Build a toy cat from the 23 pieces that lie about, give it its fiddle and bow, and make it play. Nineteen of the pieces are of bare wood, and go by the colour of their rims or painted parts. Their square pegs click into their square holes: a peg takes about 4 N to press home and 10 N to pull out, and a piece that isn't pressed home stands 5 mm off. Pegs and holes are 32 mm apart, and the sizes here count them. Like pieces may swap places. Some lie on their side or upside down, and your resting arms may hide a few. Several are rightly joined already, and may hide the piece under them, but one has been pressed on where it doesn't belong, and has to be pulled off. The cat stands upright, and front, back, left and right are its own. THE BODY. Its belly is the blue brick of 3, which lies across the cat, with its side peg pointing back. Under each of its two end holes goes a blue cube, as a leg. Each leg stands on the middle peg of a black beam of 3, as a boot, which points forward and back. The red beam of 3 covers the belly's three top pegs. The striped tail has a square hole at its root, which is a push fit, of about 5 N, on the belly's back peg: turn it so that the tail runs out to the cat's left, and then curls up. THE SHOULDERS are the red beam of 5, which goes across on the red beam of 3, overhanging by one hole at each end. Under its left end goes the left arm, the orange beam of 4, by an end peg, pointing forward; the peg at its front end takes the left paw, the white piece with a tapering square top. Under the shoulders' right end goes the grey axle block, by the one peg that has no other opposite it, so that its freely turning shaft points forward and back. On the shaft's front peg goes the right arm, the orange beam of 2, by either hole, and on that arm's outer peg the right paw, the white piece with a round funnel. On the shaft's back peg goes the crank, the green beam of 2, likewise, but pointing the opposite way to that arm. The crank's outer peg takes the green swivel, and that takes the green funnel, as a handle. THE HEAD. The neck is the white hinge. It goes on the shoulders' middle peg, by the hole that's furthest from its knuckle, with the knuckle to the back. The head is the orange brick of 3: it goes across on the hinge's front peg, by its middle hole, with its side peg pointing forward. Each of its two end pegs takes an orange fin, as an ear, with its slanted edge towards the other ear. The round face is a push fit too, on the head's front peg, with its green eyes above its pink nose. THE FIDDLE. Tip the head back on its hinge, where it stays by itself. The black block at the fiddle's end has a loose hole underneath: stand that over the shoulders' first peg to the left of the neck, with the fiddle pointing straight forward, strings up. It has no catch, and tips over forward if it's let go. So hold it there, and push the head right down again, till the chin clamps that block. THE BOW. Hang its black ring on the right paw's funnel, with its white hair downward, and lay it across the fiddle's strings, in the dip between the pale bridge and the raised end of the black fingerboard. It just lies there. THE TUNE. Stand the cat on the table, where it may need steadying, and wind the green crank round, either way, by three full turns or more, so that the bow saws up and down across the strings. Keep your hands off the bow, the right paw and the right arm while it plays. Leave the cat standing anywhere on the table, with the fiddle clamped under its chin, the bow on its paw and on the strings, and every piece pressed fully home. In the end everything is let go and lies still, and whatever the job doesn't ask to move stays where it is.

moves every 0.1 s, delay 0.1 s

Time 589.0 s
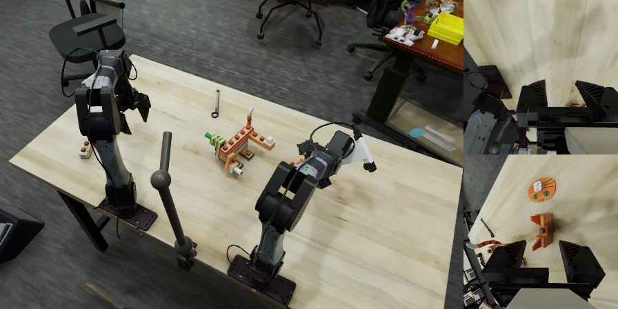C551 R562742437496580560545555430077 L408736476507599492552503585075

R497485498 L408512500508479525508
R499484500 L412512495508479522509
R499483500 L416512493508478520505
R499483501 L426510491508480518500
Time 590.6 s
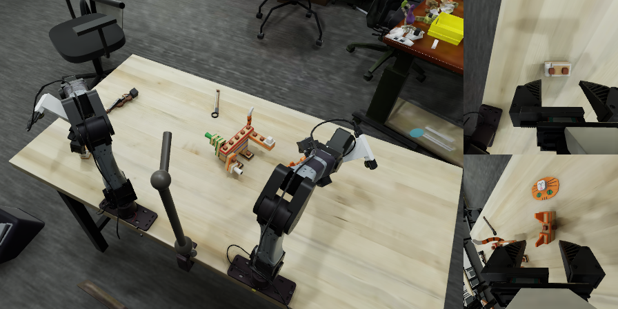C551 R561738437496580560546555430077 L362751470478598504509498600089

L490501496498498504500
L490501496498498504500
L490502496498498504500
L490502495498498504500
L490502495497498504500
L490501495497498504500
L490501495497498504500
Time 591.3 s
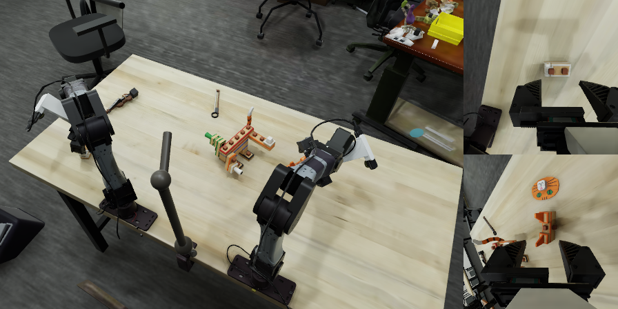C551 R561738437496580560546555430077 L362751470478597504509498600089

L490501495497498504500
L490501495498498504500
L490501495498498504500
L491501495497498504500
L491501495497498504500
L490500495497498504500
L490500496498498503500
L491500496498498503500
L491500496498499503500
L491500496498499504500
L491500496498499503500
L491501496498498503500
L491500496498498503500
L491500496498499503500
L491500496498499503500
L491500496498499503500
L491500496498499503500
L492500496498499503500
L492500496498499503500
L492501496498499503500
L492501496498499503500
L492500496498499503500
L492500496498499503500
L492501496498499503500
L492501496498499503500
L490508497498499504500
L488515498498499504500
L487520498497499503500
L486523499497499503500
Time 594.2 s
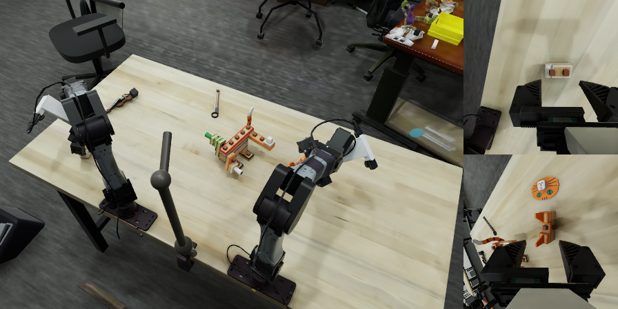C551 R561738437496580560546555430077 L362753470478597504509498600089

L485522500498499504500
L486521499498500504500
L486518499498500504500
L486516499498500504500
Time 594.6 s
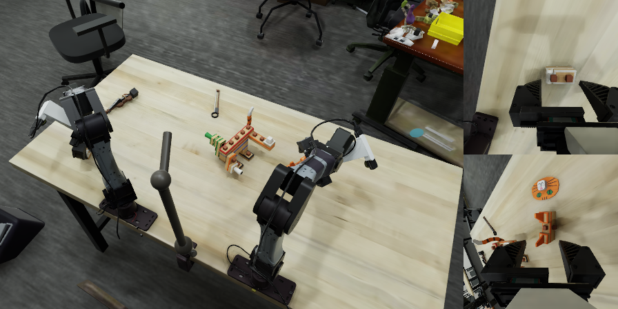C551 R561738437496580560546555430077 L361760471478597504508498600089

L487515499498500504500
L488513498498500504500
L489510497498500503500
L490507496497499503500
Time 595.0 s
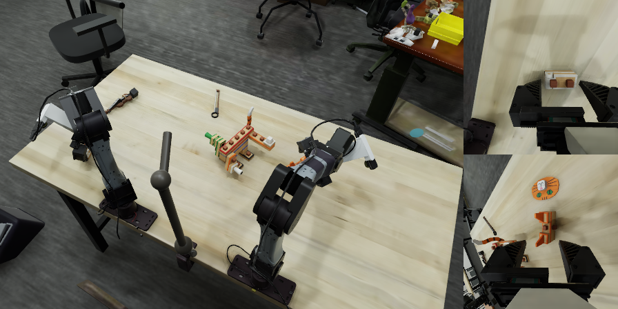C551 R561738437496580560546555430077 L360763471477597504508497600089

L491505496497499503500
L492505496497500503500
L492505496497500503500
L492505496497500503500
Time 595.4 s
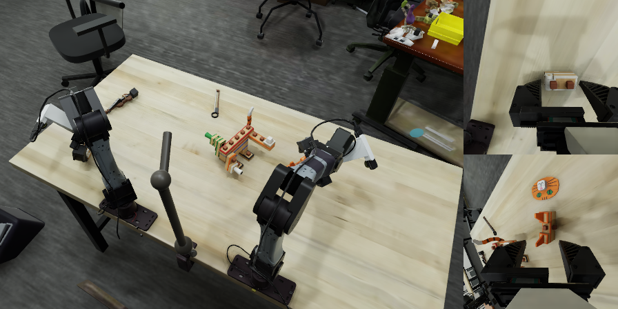C551 R561738437496580560546555430077 L359763471477597505508497600089

L492505495497500503500
L492505495497500503500
L492505495497500503500
L492504495497500503500
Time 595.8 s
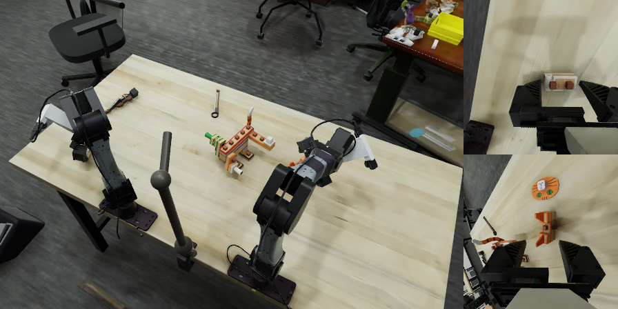C551 R561738437496580560546555430077 L359763472477597505508497600089

L492504495497500503500
L493504494496500502500
L492504494496499502500
L492504495496499503500
L493504494496500502500
L492503495497500503500
L492503495497499503500
L492503495497499503500
L492503495497499503500
L492503495497499503500
L492503495497500503500
L493503495497500502500
L495503496497500502500
L496502497
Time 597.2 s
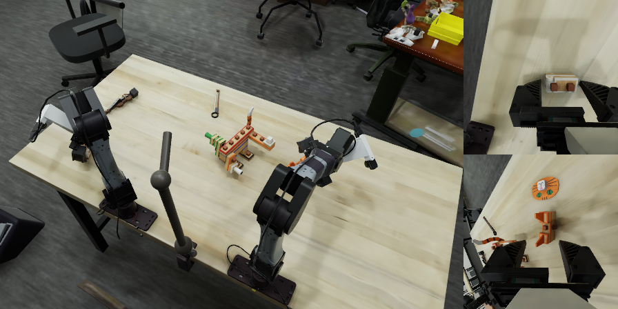C551 R561738437496580560546555430077 L358764471476597504508498600089

L496502497
L497502498
L497502498
L497502498
L497502498
L497502498
L497501498
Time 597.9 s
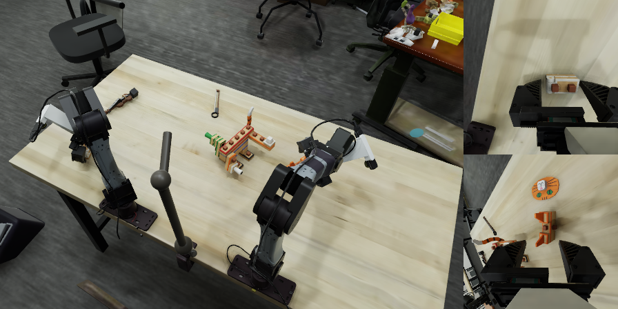C551 R561738437496580560546555430077 L358764470475597502508499600089

L498500499
L499499500500500500460
L499500500500500500460
L499500500500500500460
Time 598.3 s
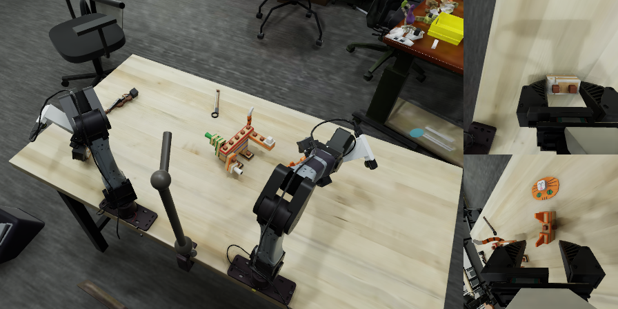C551 R561738437496580560546555430077 L357765470475597502508500600067

L499499500500500500460
L499499500500500500460
L499499501500500500460
hold
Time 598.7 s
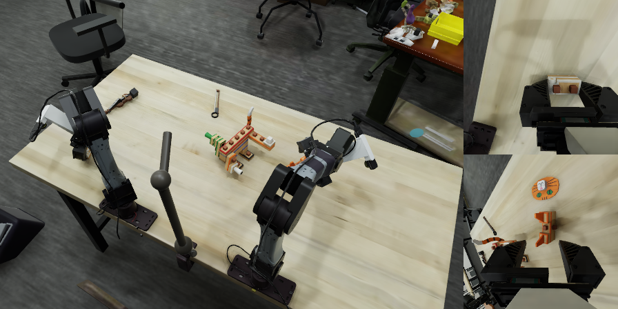C551 R561738437496580560546555430077 L357765470475597502508500600063

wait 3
L499488500
L499478500
L507459504501505499490
L516443506501509498490
L535430509500517496490
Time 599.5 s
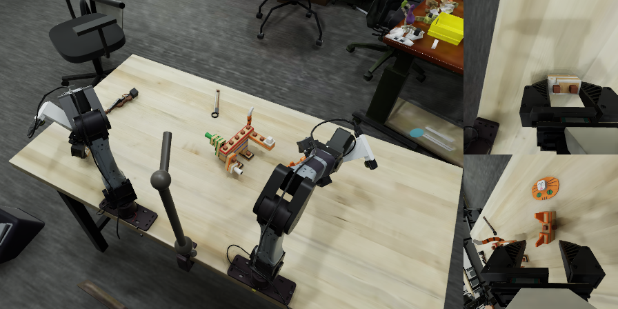C551 R561738437496580560546555430077 L357760471476597500509502600063

L552425512499523495490
L567430509497529493490
L573436504495531491490
L578445496494533491490
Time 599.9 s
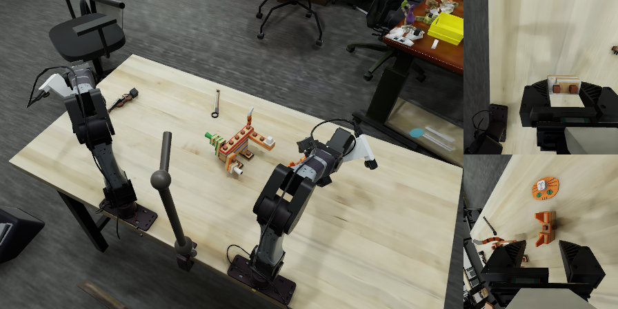C551 R561738437496580560546555430077 L370738479477597507533501595063

L582451491495535491490
L588461485495539491490
L590466482496541491490
L590474480498543492490
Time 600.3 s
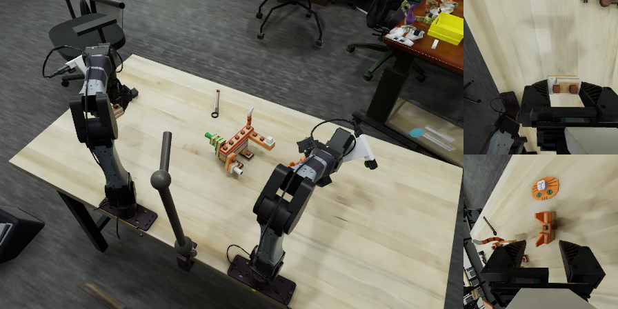C551 R561738437496580560546555430077 L400724481487599509571503571063

L590479480500544493490
L588484479502545493490
L586487480503545493490
L586488482505544493490
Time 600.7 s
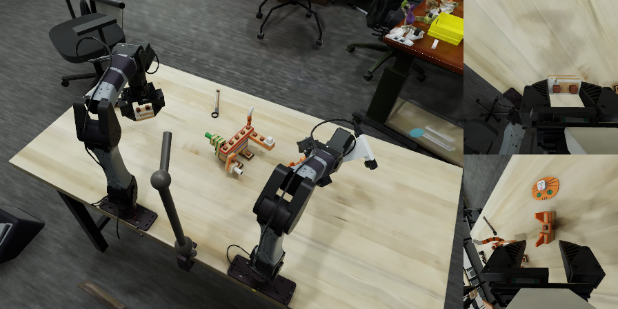C551 R561738437496580560546555430077 L426722476494599510594502534063

L587489483506544493490
L589489486507542493490
L591489490507540494490
L592493493507537494490
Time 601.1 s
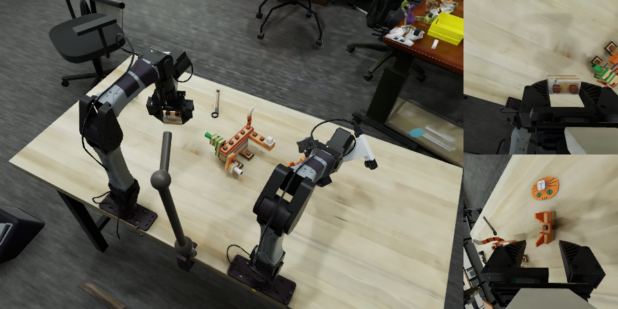C551 R561738437496580560546555430077 L454720469502599514599500487063

L592494493507534495490
L587494495507529495490
L584492498507525495490
L573496500506520496490
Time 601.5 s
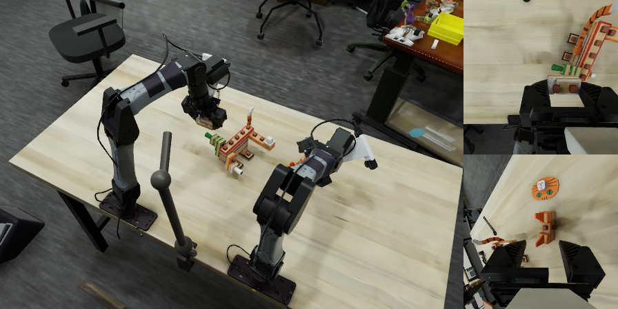C551 R561738437496580560546555430077 L483720466510598516587499451063

L563500501506516497490
L540509501504510497490
L524515503503505497490
L513515503502502497490
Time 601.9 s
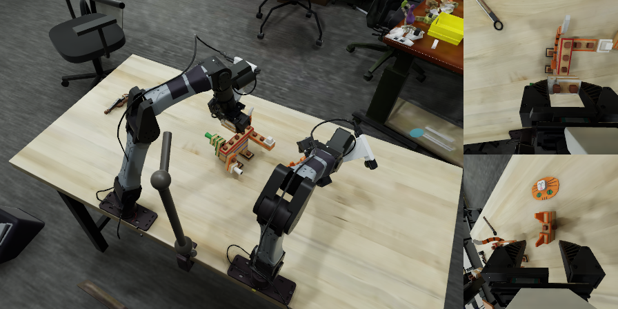C551 R561738437496580560546555430077 L502724465513597518578501438063

L510514504502501497490
L510510503502501496490
L509507503501501496490
L508502501501501496490
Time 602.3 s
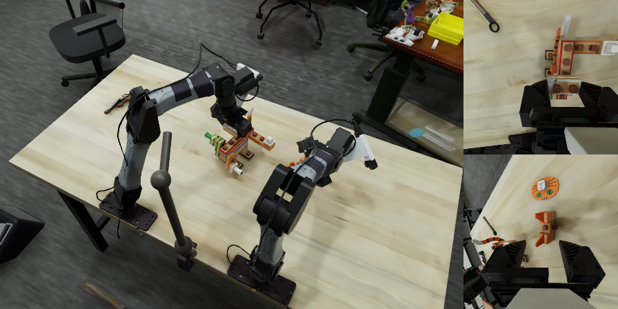C551 R561738437496580560546555430077 L503730465513597519578502437063

L508497501501501495490
L506497500501500496490
L505497499501500497490
L504496499500500497490
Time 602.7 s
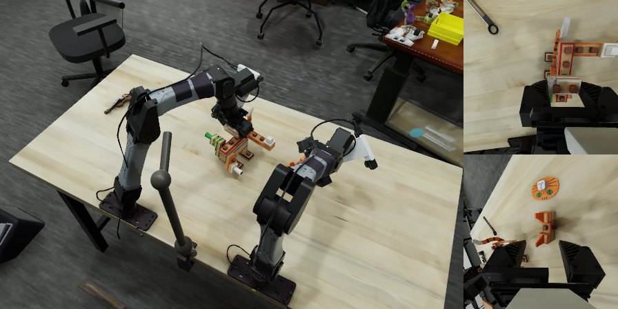C551 R561738437496580560546555430077 L504730466514597519577502437063

L504496499500500497490
L504496498500500497490
L504496498500500497490
L504496498500500497490
L504496498500500497490
L504496498500500497490
L504496498500500497490
L503496498
L502496498
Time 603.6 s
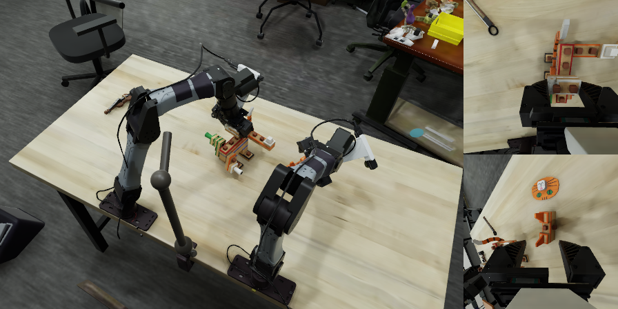C551 R561738437496580560546555430077 L504730466514597520577501437063

L502496498
L502496497
L502496497
L502496498
L501496498
L501496498
L502496497
L502496497
L502496497
L501496497
L501496498
L501498498
L500499498
L500501498
L500500499499500497490
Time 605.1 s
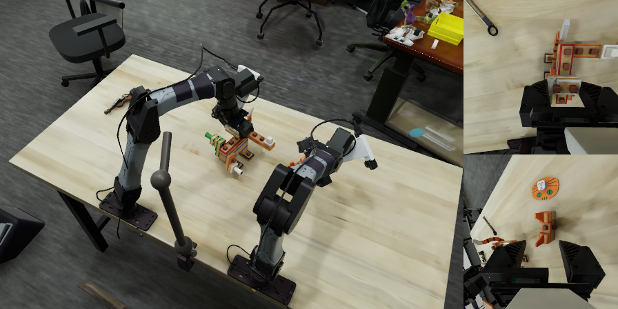C551 R561738437496580560546555430077 L504732466514597520577502437063

L500498500499500497490
L500497501499499496490
L499496501500499496490
L499497501499499496490
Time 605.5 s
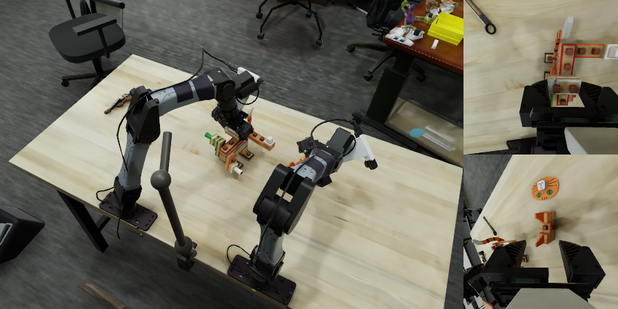C551 R561738437496580560546555430077 L504734466514597518578501437063

L499496500499499497490
L499496500
L499496499
L499496498
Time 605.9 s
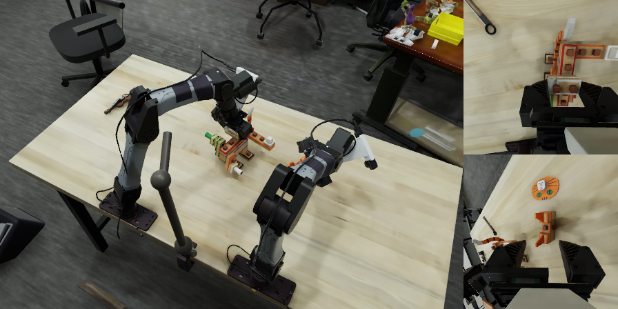C551 R561738437496580560546555430077 L504734467515597518578499438063

L499496498
L499496498
L499496498
L499496498
L499496499
L500496499
L499497500
L499497500
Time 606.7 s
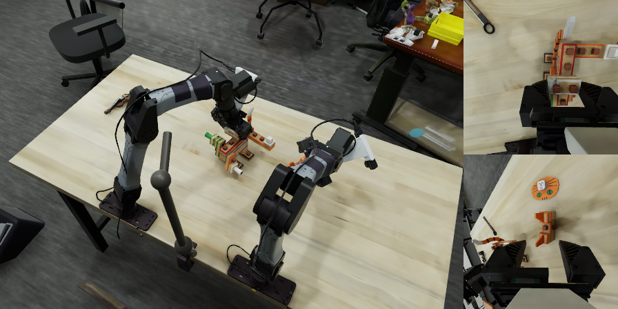C551 R561738437496580560546555430077 L504734466516597517578498438063

L499497500
L500497501
L500497501
L500497501
L500497501
L500498501
L500497501
L500498501
L500498501
L500498501
L500498501
L500498501
L500498501
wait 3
L500500501
L500501501
L500502501
L500503502
L500504502500500501490
L500506501
L500507501499501502490
L500508501
L500508501
L501508500
L501508500
L501508500
L501508500
L501508500
L501508500
L501508500
L501508500
L501507500
L501508500
L501508500
L501508500
L501508500
L501508500
L501507500
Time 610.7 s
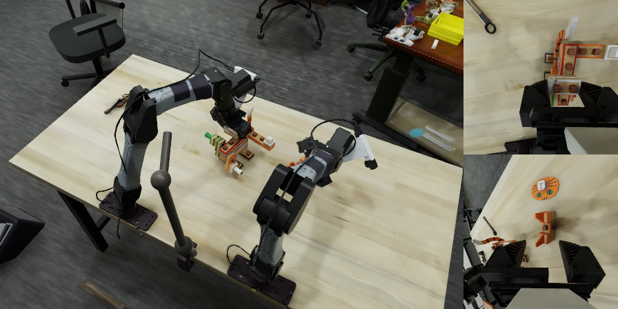C551 R561738437496580560546555430077 L503734467516597517578498438063

L501505500
L500503500
hold
hold
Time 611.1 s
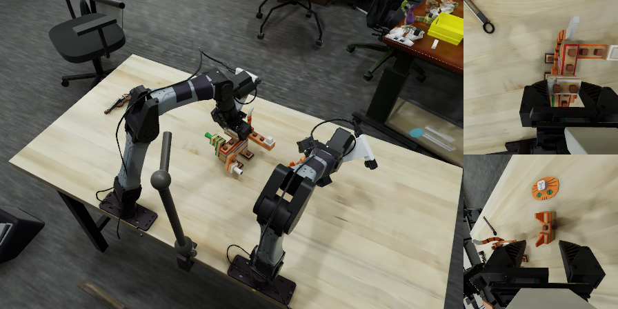C551 R561738437496580560546555430077 L504735467515597517578498438063

hold
L497505498500500502490
L493511496500500504490
L489518494499499507490
L484523493498499509490
L479527491497499512490
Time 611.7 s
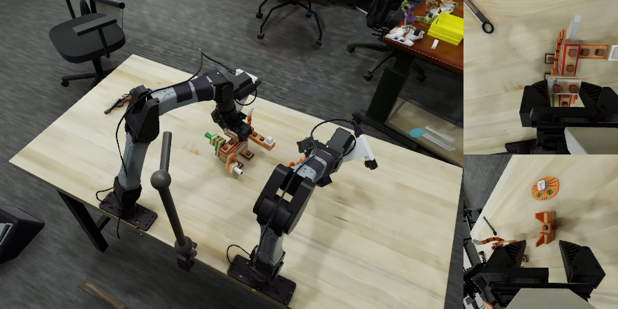C551 R561738437496580560546555430077 L504736467515597517578499437063

L474533488495499515490
L470538486492499517490
L467543483490499519490
L468542483490499519490
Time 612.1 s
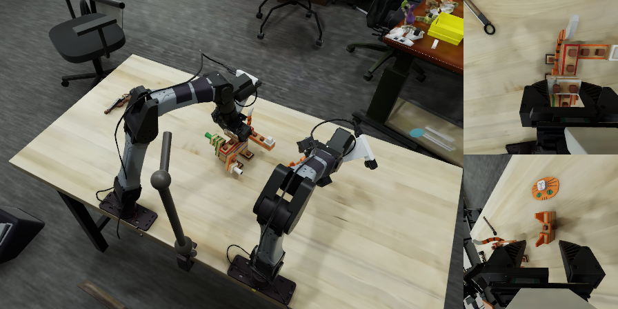C551 R561738437496580560546555430077 L504737467515597519578500437063

L468542483490499519490
L468542483489499519490
L468542483490499519490
L468542483490499519490
L468542483489499519490
L468542483489499519490
L468542483490499519490
L468542483490499519490
L468542483489499519490
L478529488493499513490
L488515494496499507490
L495506497498499503490
L501498501501499499490
R500496492498500497500 L500499500500499499521
R501492484497500494500 L500499500500499500521
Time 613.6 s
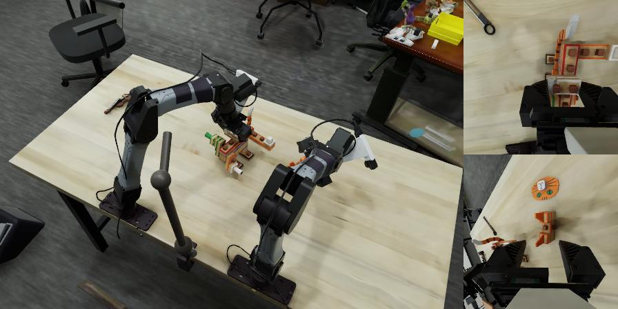C551 R561738437496580560546555430077 L504737467515597519578500437063

R501482468495499489500 L499490498500499500519
R500473456494498484500 L498481497
R501468442490497480500 L505469492501501498500
R501470432486497478500 L513461487502503496500
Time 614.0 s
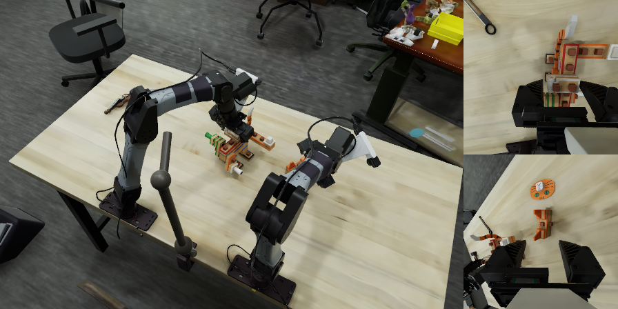C551 R561731429505581559552548429077 L504734467516597519578500437083

R500476430483497479500 L533471477504508495500
R501478433482498481500 L552484468505512494500
R501479442484498483500 L565497465506513494500
R501482448485498485500 L570502468507512492500
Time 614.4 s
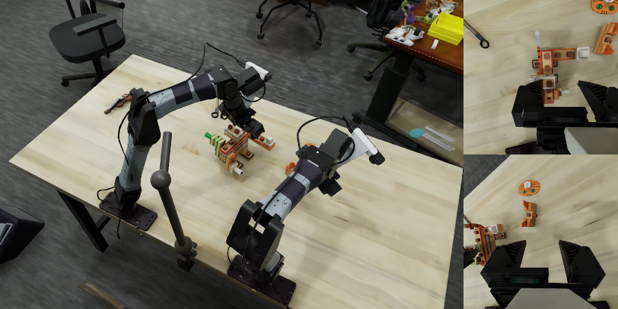C551 R561719410524584549562526426077 L518725457525594521568498427083

R499487456487498489500 L571504475508509490488
R499490462489498491500 L571505478509507488488
R499494474492499494500 L564514483509505489482
R499498484494499496500 L557524486508503490489
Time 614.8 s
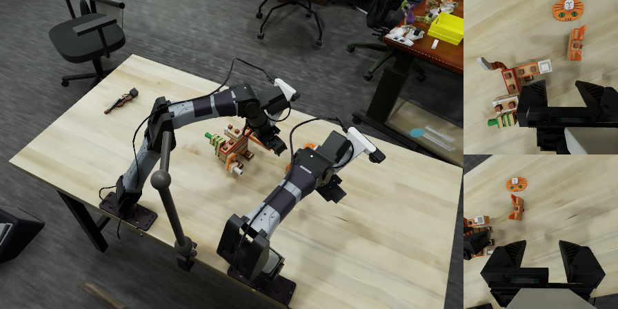C551 R561716400531585542565514425077 L537730447533592522559498419069

R500499491496499498500 L546527492506501492492
R501499495 L539528497505500493500
R501498497 L528525502503498494500
R501498497 L521523504502498495500
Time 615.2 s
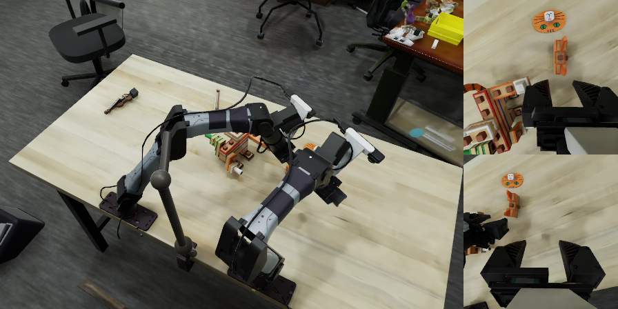C551 R561716398532586540566510425077 L551741443539588525554499416059

R501498497 L515517505502497496500
R501498497 L513513505502497497500
R501498498 L510511504502497497500
R501498498 L507510503501498498500
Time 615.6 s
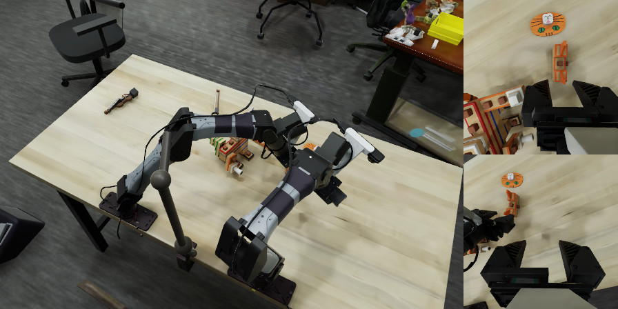C551 R561716398532586540566510425077 L554745443541588526554499416059

R501498498 L505506503501498498500
R501498498 L505504502
R501498498 L503504502
R501498499 L502504501
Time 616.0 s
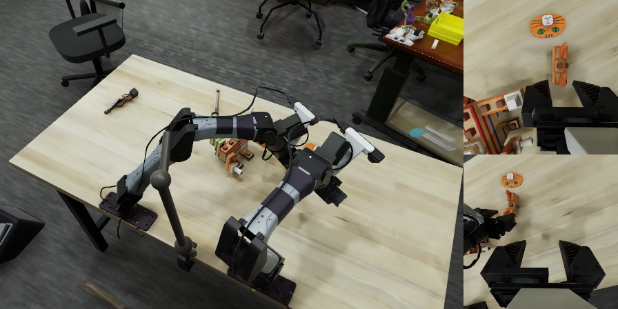C551 R561716398532586539566509425077 L555746444542587526554499416059

R501499499 L502504501
L502504501
L502504501
L502504501
L502504501
L502504501
L502504501
L501503501
L501503501
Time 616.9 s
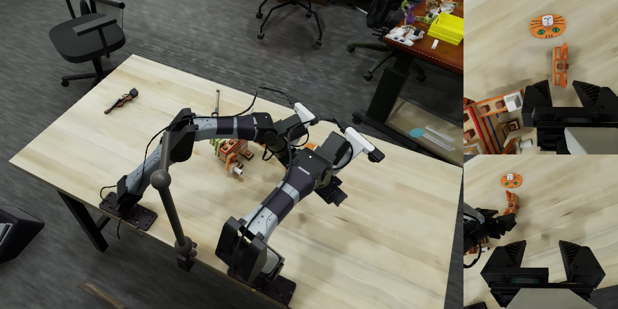C551 R561715397533586539566509425077 L555747444542587526554499416059

L501503501
L501502500
L500503501
L501503501
L501502501
L501502500
L501502500
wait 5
L500502500
hold
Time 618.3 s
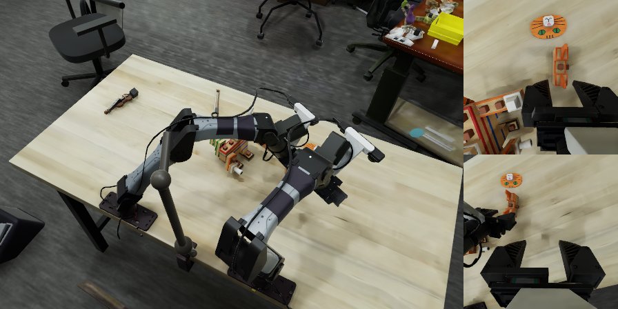C551 R561715397533586539566509425077 L555747444542587527555499417058

hold
hold
hold
L503507499
L505514499500499500500
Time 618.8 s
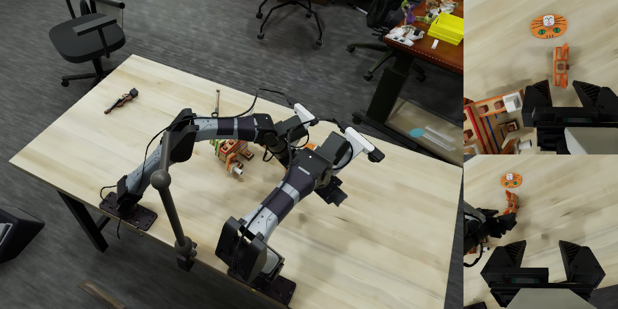C551 R561715397533586539566509425077 L555748444542587527556499417058

L507520499
L507523499
L507521500
L507516502
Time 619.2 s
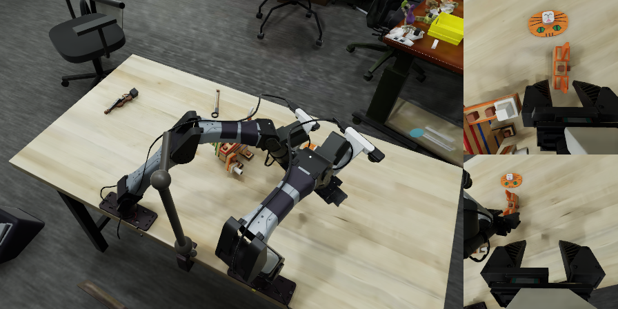C551 R561715397533586539566509425077 L557754444541587527556500417058

L507512503
L507510503
L505510503
L504509503
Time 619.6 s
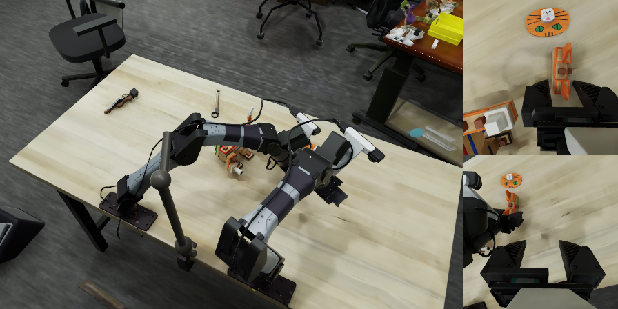C551 R561715397533586539566509425077 L559758444541587527556499417058

L502505503
L502502503
L501501502
L500501502
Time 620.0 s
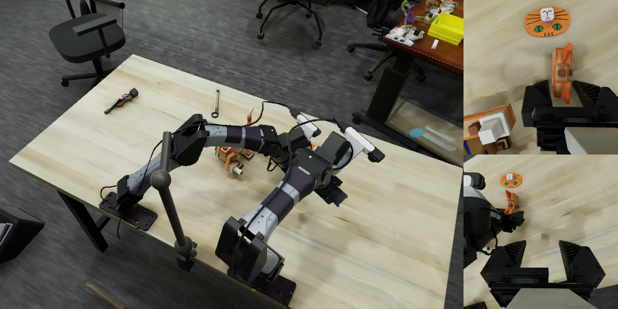C551 R561715397533586539566509425077 L559760444541587527556499417058

L500501502
L500501502
L500501502
L499501502
L500501502
L500501502
L500500502
L499500502
L500500502
L500500502
L500500502
L500500502
L500500502
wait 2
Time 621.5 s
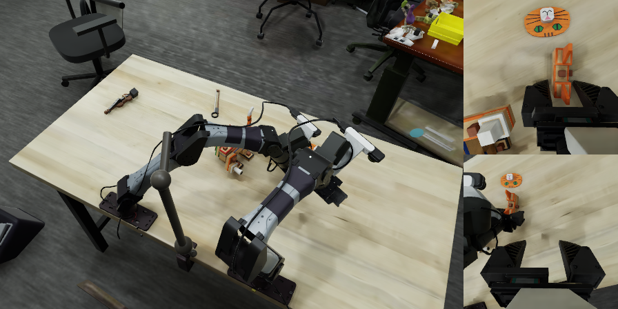C551 R561715397533586539566509425077 L559761444541587527556499417058

hold
L500498501
L500498500
L500498500
L501498500
L500498500
L500498500500500499460
L501498500500500499460
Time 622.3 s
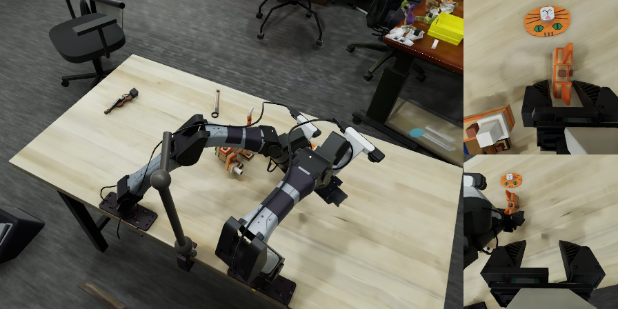C551 R561715397533586539566509425077 L559761444541587527556499417039

L500498500500500499461
L501498500500500499470
L501498500500500499470
L501498500500500499470
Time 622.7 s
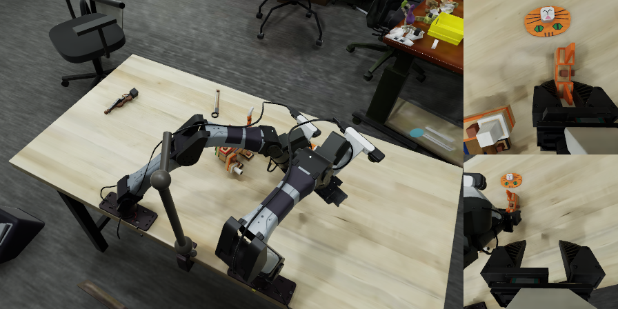C551 R561715397533586539566509425077 L559761444541587528556499417031

L501498500
L501498500
L501498499
L501498500
hold
L500498500
L501498499
L500498499
L500498500
hold
L500498500
L500498500
L500498500
L500488500
L499478499
L499457499
L499436499
L492418502501499499490
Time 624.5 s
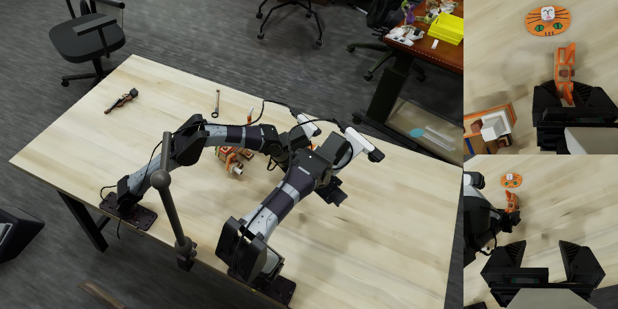C551 R561715397533586539566509425077 L559757444541587527556500417031

L480416503500498500490
L450437507500495505490
L427450511500493507490
L413452517500491506490
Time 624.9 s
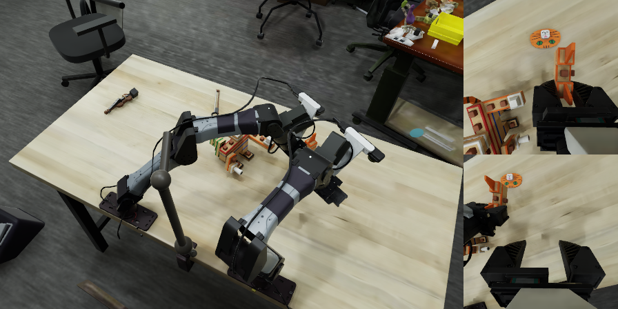C551 R561715397533586539566509425077 L556736445542586528557499418031

L416443521502489501490
L423439522503489497490
L425443520503489497490
L427451517502489498490
